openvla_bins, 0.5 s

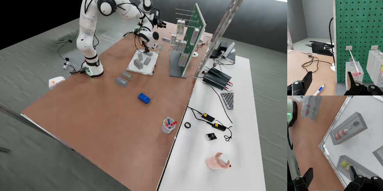R 2 -554 1342, -30 -6 95, 35 92 17, 76. L 267 -840 1374, 95 29 14, -16 80 -58, 71. Camera 876, 6 -60 -80

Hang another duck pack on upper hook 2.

120 126 138 111 136 57 217 128 128 128 128 128 128 204
